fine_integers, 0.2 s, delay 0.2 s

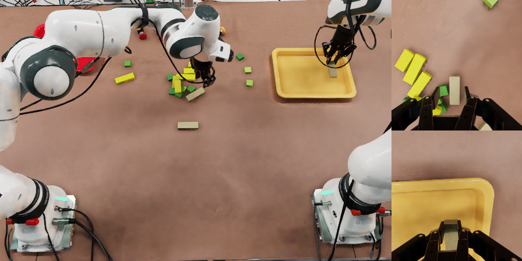R 571 -612 46, -23 1 -97, -5 -100 0, 29. L 462 -42 82, 1 2 -100, -84 -54 -1, 50. Camera -179 -14 1016, 41 0 -91, -2 -100 -1
57082,-61202,4618,-31155,811,3688,2867,46212,-4239,8196,-27454,14932,49,5032

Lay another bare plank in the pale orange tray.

57117,-61186,3722,-31221,820,2954,0,46515,-4589,4606,-27540,14980,-186,4999
